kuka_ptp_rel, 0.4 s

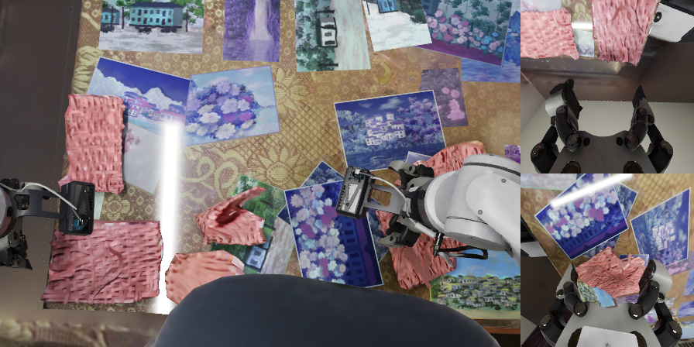R joints -5 -38 -14 -107 -29 -21 52, 365 -143 90, 8 28 -96, 99 -8 6, 114. L joints 3 9 14 -132 34 -39 -62, 215 377 155, 0 0 -100, -97 -22 0, 93. Camera 179 28 1029, 21 4 -98, 20 -98 0

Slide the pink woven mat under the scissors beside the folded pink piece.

R: PTP_REL {A1 -0.54, A2 8.75, A3 0.81, A4 3.01, A5 0.74, A6 -4.81, A7 -6.49}
R: GRIP(117.8)
L: GRIP(92.8)
